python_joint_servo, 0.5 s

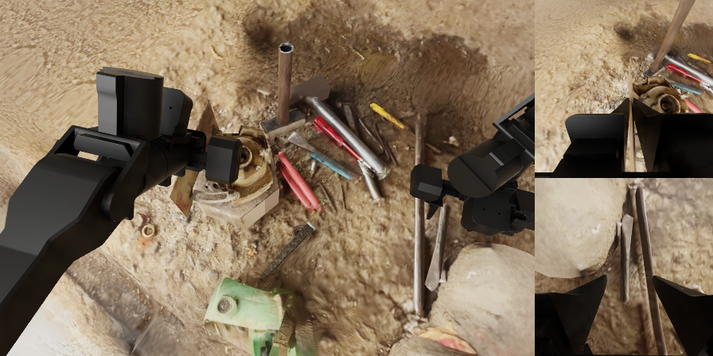R joints 27 71 41 -48 -13 -38, -13 -248 66, -21 22 -95, 84 54 -6, 65. L joints 9 116 101 -32 0 -1, 338 41 170, 42 -54 -73, -78 -62 1, 2. Camera 63 101 592, 33 -24 -91, -61 -79 -1
right.servo_j([0.474, 1.240, 0.714, -0.838, -0.232, -0.655])
right.gripper.move(0.065)
left.servo_j([0.160, 2.027, 1.765, -0.565, -0.001, -0.017])
left.gripper.move(0.002)

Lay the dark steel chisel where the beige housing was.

right.gripper.move(0.066)
left.servo_j([0.154, 2.036, 1.767, -0.575, -0.005, -0.013])
left.gripper.move(0.040)
